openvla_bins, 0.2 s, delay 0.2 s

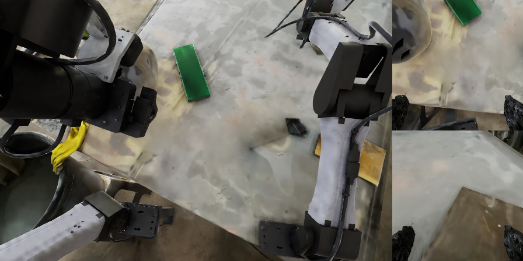R 447 -364 658, 70 -35 62, 63 70 -32, 88. L -116 -45 329, 20 -4 98, 93 31 -18, 93. Camera 552, -6 -37 -93

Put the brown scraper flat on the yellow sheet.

128 127 126 128 128 128 238 128 128 128 128 128 128 255
